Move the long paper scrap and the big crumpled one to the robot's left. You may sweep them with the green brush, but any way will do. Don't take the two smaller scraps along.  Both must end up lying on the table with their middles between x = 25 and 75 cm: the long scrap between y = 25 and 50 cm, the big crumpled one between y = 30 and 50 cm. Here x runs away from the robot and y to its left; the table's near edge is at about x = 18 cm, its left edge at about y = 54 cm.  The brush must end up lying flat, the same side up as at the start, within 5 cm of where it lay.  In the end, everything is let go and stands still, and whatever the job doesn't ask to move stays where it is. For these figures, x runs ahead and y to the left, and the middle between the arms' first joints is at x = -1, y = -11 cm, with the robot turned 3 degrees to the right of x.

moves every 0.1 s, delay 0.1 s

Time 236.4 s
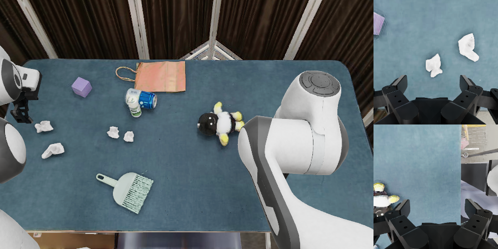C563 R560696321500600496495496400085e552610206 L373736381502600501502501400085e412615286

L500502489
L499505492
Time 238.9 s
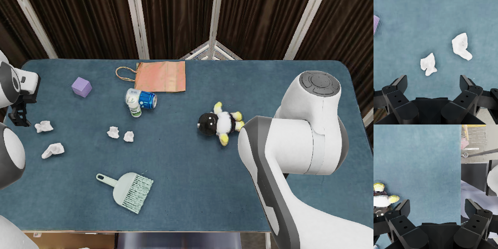C563 R560696321500600496495496400085e552610206 L373735378501600500502500400085e413613283

hold
hold
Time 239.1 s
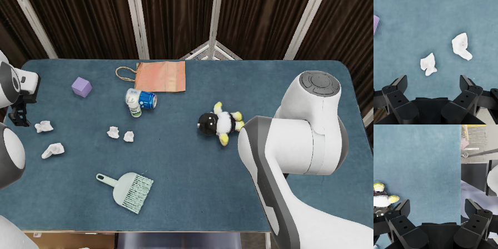C563 R560696321500600496495496400085e552610206 L373735378501600500502500400085e413613283

done
